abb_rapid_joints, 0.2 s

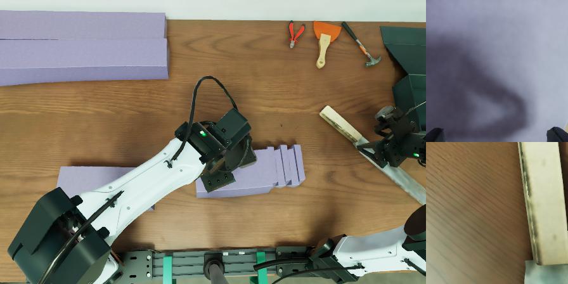R joints -44 101 69 -55 -35 -81, 292 -408 106, 39 38 -84, 61 -79 -8, 74. L joints -49 97 68 -51 6 23, 217 -8 96, 3 -17 -98, -94 -34 3, 51. Camera 64 30 785, 32 -4 -95, -3 -100 4
T_ROB_R: MoveAbsJ [-43.9,101.4,68.6,-55.5,-35.1,-80.5], vmax, fine, tool0;
T_ROB_R: g_MoveTo 74.4;
T_ROB_L: MoveAbsJ [-48.9,96.8,68.2,-50.9,6.0,22.9], vmax, fine, tool0;
T_ROB_L: g_MoveTo 51.0;

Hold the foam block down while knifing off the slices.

T_ROB_R: MoveAbsJ [-45.5,106.6,74.1,-58.3,-33.0,-88.4], vmax, fine, tool0;
T_ROB_R: g_MoveTo 74.8;
T_ROB_L: MoveAbsJ [-50.2,97.9,69.5,-49.9,4.4,19.7], vmax, fine, tool0;
T_ROB_L: g_MoveTo 50.1;
